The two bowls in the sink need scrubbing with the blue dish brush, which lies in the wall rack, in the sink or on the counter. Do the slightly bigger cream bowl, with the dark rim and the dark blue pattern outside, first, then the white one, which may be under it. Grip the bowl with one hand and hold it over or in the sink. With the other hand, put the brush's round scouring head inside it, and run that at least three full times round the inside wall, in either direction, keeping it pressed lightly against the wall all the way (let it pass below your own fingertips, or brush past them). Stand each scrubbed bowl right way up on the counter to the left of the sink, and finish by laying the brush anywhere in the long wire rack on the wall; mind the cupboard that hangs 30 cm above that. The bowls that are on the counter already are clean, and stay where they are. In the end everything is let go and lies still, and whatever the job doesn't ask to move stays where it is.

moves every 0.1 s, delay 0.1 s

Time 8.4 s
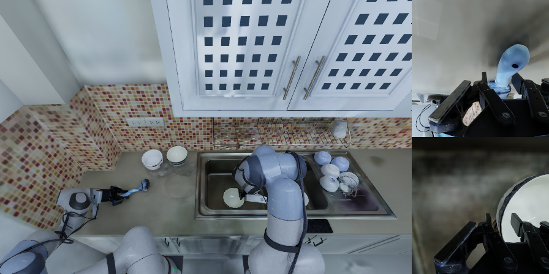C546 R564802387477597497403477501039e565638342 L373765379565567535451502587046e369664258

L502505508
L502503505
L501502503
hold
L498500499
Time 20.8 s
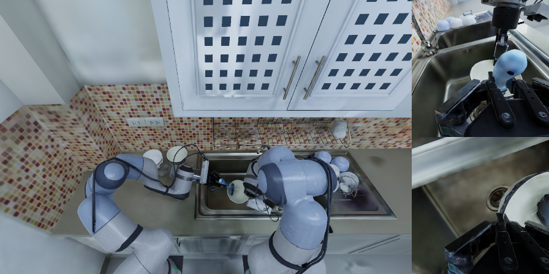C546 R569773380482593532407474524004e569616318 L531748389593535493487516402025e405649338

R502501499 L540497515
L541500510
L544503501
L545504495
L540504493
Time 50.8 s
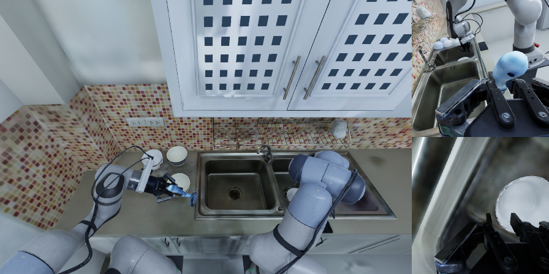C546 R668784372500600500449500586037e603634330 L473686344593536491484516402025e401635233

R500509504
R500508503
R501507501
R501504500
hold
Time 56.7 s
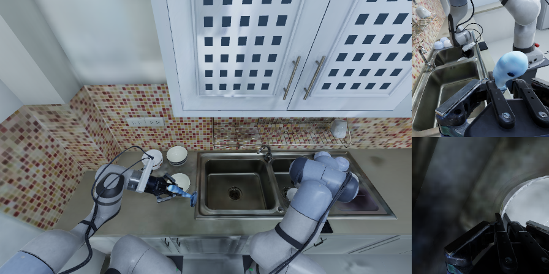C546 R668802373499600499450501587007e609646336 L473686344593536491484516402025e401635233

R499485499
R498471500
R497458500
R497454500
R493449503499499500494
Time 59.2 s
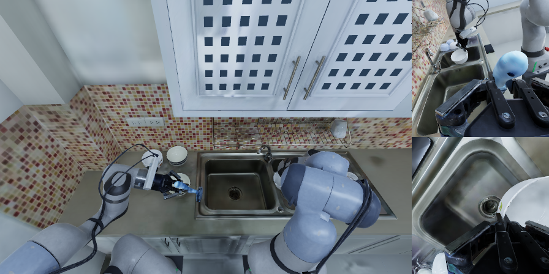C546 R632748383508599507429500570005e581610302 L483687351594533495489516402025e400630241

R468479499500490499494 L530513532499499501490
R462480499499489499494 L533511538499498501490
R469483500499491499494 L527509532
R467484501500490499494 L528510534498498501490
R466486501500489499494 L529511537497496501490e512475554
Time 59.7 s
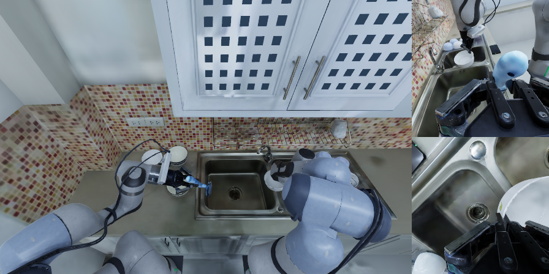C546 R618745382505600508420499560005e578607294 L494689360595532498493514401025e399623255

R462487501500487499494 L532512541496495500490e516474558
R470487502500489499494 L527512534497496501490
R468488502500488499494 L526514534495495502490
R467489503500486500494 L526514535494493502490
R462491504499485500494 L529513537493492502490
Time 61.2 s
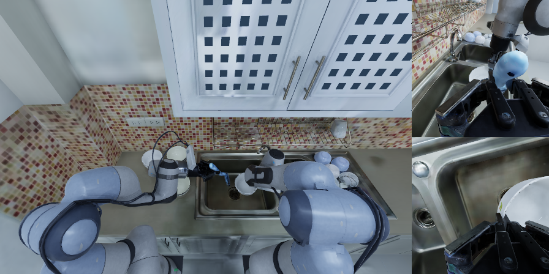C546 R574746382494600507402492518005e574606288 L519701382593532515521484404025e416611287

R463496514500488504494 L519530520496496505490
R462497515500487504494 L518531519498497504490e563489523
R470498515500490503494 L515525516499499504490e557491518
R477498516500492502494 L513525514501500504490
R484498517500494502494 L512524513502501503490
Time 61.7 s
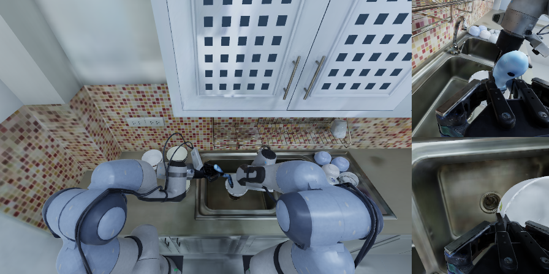C546 R561746382487599507401487504005e572606289 L524711385592535518527479406025e431608294

R488498518500496501494 L511523512503501502490
R490497518500496501494 L510521511503502503490
R490497518499497501494 L509518511503502503490
R492497518 L509512511503502503490
R494497517 L508510510503501503490
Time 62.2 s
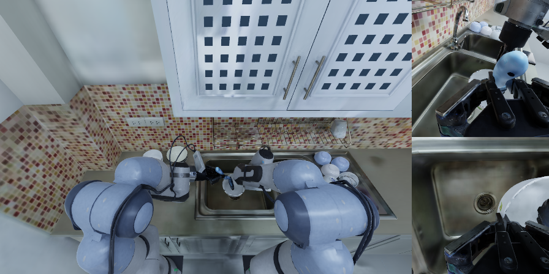C546 R558746383486599506401486501005e571606290 L526718386592536518527478406025e445607297

R496497516 L508509509503501502490
R496497515 L508508508503501501490
R497496515 L508508508503502501490
R497496514 L507507508503502502490
R498498511 L506504508503502502490
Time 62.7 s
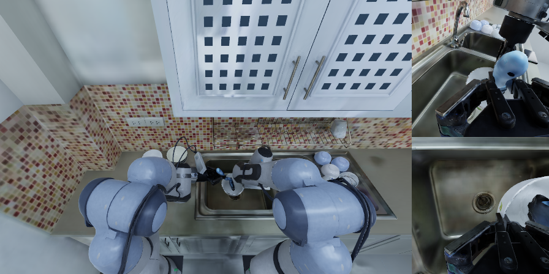C546 R557746385485599505401485500005e570606292 L527721386592536518527478406025e451608298

R500499506 L505501508504502502490
L505499508504502502490
L505497507503501501490
R501499498 L505497507503501501490
R501499498 L505498505503501501490
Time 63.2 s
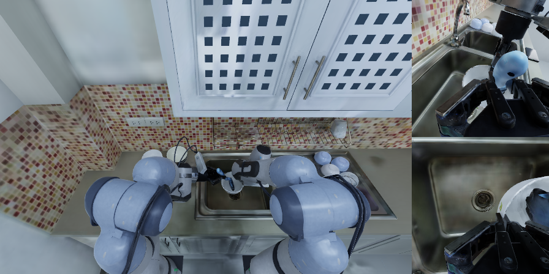C546 R557746387486599505401486500005e570607294 L527721387591537518527480406025e454608298

R500499498 L504500504
R500499498 L502502502
R500499498 L500502501
R500499498
R500499498
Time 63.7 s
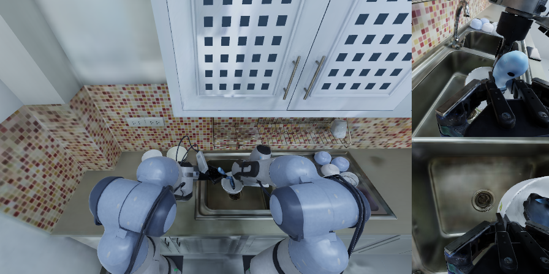C546 R557746387486599505401486500005e570607294 L528722388591538518526482405025e456608298

R500499498
R501499498 L500498499
R501499498 L500498499
R500499498 L500498499
R500498498 L500498499
R500498499 L500498499
R500498500 L500498499
L500498499
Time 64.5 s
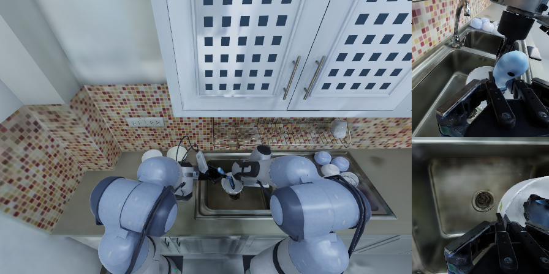C546 R557746387485599505401485500005e570607294 L528722388591538518526482405025e457608298

L500498499
L500498499
L500498499
L500498499
L489502494498501500490
L478506489497502501490
L466509495497502501490
L457509503497503500490
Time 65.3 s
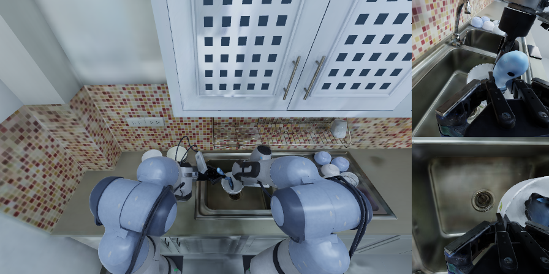C546 R557746386485599505401485500005e570607293 L523723388591538517526481405025e456609299

L464507505498502500490
L482508515499502501490
L502512522499503504490
L522513524499504506490
L535515526498503507490
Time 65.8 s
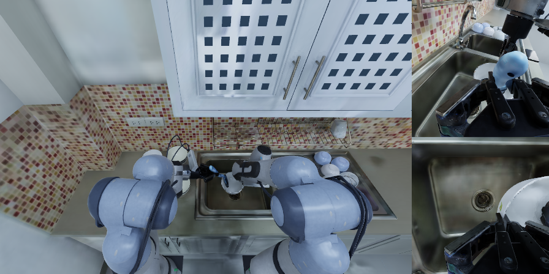C546 R557746386485599505401485500005e570607293 L519720392593533517524481405025e459610300

L534518521497501507490e549517511
L536517513497501506490e538514507
L537514508497500505490
L531511506497499505490
L531509496497499504490
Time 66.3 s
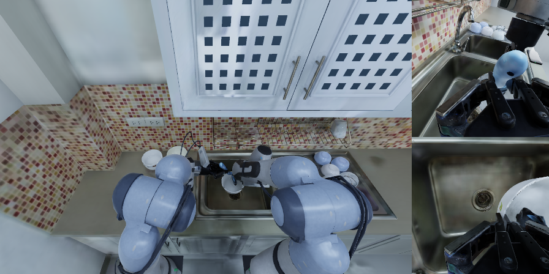C546 R557745387485599506401485500006e570607293 L535720395593535514522480404025e469612301

L532508488498498504490
R499501499 L523508477498498504490
R498501499 L514506468498498504490
L492505464498499503490
R498498502 L475504460
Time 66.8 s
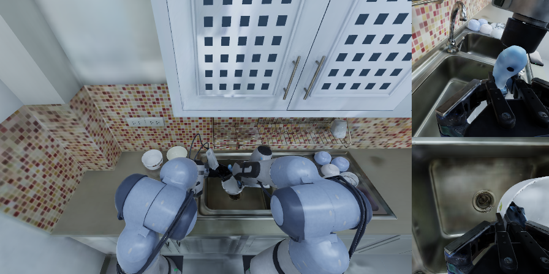C546 R557746386486599505401486500006e570607293 L541722389591539516525481405025e466611299

R498497503 L474503466
R499497503 L465503473
R501497503 L459504479
R501497503 L461504483
R501498502 L458505491
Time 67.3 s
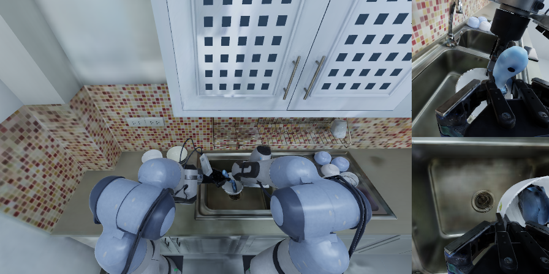C546 R556746386486599505401486499006e570607293 L529723383591538517526480406025e454608297

R501499501 L456506498
L464506500
L470506509
L476507517499503501490
R502500499 L490509526499503502490
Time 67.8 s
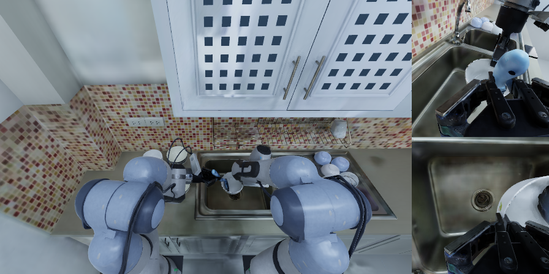C546 R556745387485599506401486499006e570607293 L518721386592535518526479406025e451608298

R502501498 L502513534499503505490e560515521
R502501498 L521517532499503507490e562517519
R501501498 L536517528497502507490
R500501497 L533518522497501506490
R500501497 L535516513497501506490
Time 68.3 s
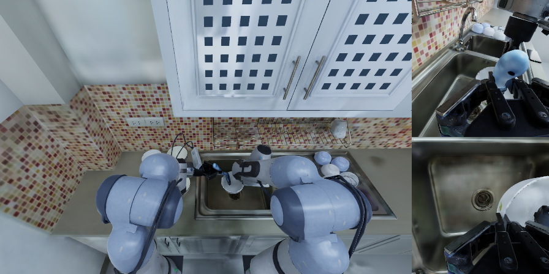C546 R557745387486599506401485500006e570607293 L525720395593534516524481405025e461610301

R500501497 L537514507497500505490
R499501497 L533511505497500504490
R499501497 L534510495497499505490
R499501498 L534510486497499505490
R499501498 L524511476498499505490
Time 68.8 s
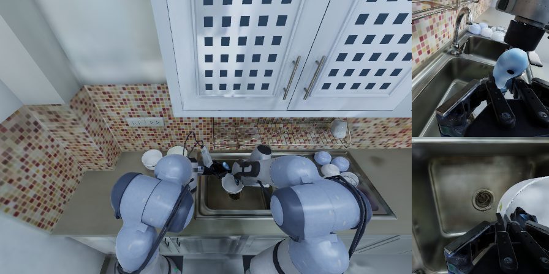C546 R557745387485599505401485501006e570607293 L538720394592536515523481405025e467612301

R499501498 L514508468498499504490
L492505465498499502490
R499498502 L475504461
R499496505 L475502467
R500496505 L465502474
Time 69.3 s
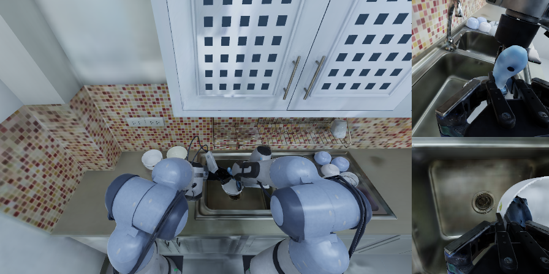C546 R557746385486599504401485500006e570607293 L538723386591538516525481405024e462610298

R501497505 L459503479
R502498504 L460505484
R502499503 L456506492
R502500503 L455507499
R502501502 L463507500
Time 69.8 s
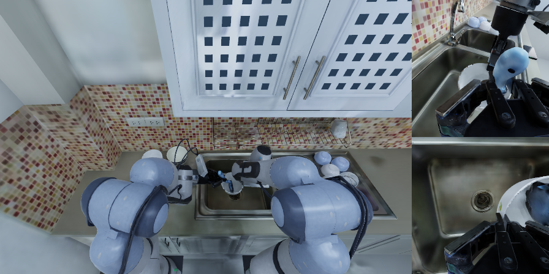C546 R556745386485599505401485500006e570606293 L523723384591537517526480405024e451608298

R502501501 L470507510
R502502501 L476508517499503502490
R502502500 L490510526499503503490
R501503499 L502513534499503505490e551514522
R501503499 L521516531498503506490e555515521
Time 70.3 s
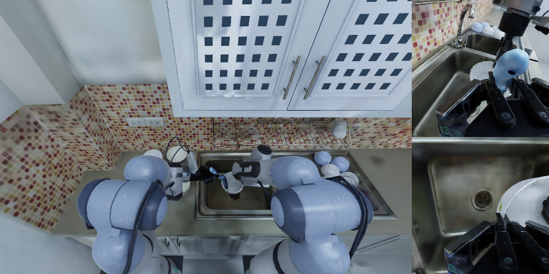C546 R557745387485599506401485500006e570606293 L518720391593533518525482405024e454609300

R500503499 L534517528496502507490
R500503498 L532518522496501506490
R500503498 L536516513496501505490
R500503498 L538514507497500505490
R499503498 L534512505497499504490
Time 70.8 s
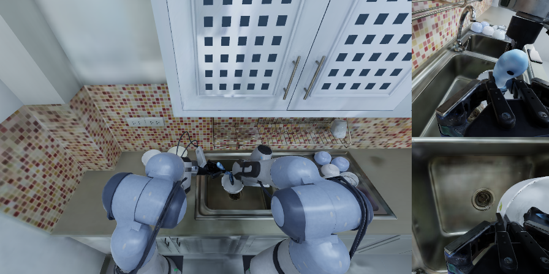C546 R557745387485599506401485500006e570607293 L532720396593535515523481404024e463611302

R499503498 L535512495497499505490
R499502498 L535511487497499505490
L524511477497499504490
L514509469498499504490
R498499500 L493506465498499502490
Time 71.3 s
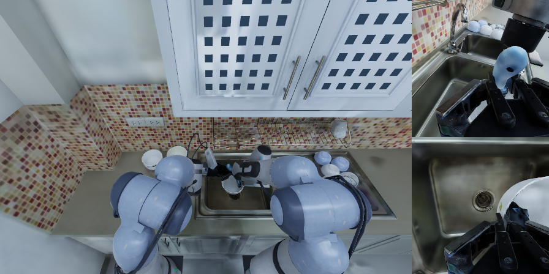C546 R557746386486599505401486500006e570607294 L542722391591538515524481405024e465611301

R498498500 L475504461
R498497502 L475502466
R499497503 L465502473
R500497503 L459503480
R500497503 L459504484
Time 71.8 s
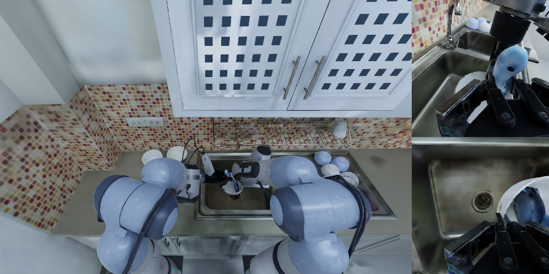C546 R557746386486599505401486499006e570607294 L534723383591537517525480405024e456608298

R500497503 L456505493
R500497502 L455505499
R501497501 L463505500
R501498501 L470507509499503501490
L476508516498503502490
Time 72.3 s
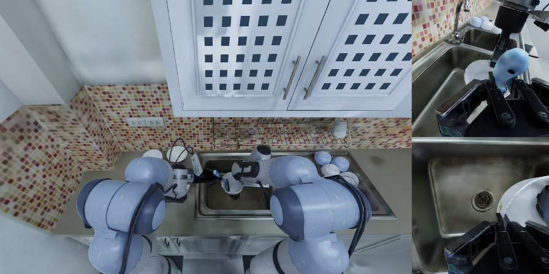C546 R557746387486599505401486499006e570607294 L519722385591536518526481406024e450608298

L490510525498503503490
R501500498 L503513533498503504490
R501501497 L521516531497503506490e551515524
R501501497 L535518528496503506490e551516522
R501501497 L534518521496502506490
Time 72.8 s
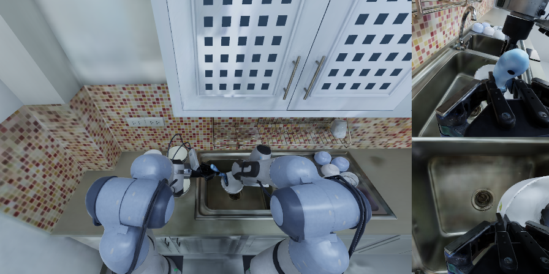C546 R557745387486599506401486500006e570607294 L522719394592534517524482405024e456609301

R501501497 L536517513496501505490
R501501497 L537515506496499504490
R500501497 L532513504497498504490
R499501497 L533512494497499504490
R499501497 L534512486497499505490
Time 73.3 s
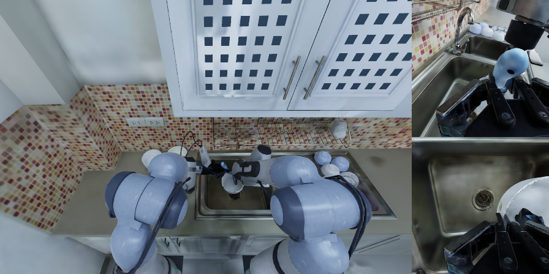C546 R557745387486599506401486501006e570607294 L535720395593535515523481404024e463611303

R499501497 L524511476497499504490
R499500498 L514509468497499504490
L492507465497499502490
R498498501 L475504462
R498497503 L475502467
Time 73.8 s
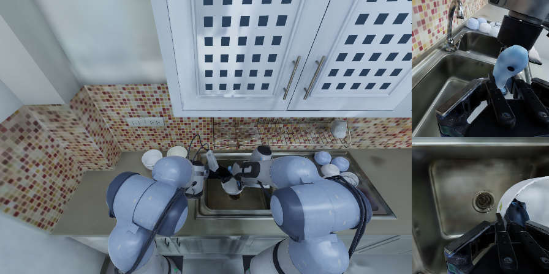C546 R557746386486599505401486500006e570607293 L539723386591538515524480405024e461610300

R500498503 L465503474
R501498503 L458505480
R501499503 L459506484
R501500502 L455507492
R502500502 L454507498
